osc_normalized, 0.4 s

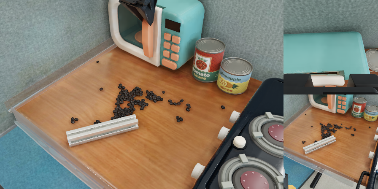R 493 121 129, 65 -3 -76, -4 -100 0, 17. Camera 51 -240 393, 58 49 -65, 64 -77 -1

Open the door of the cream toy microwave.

[-0.139, 0.060, 0.004, 0.003, 0.001, -0.271, 1.00]
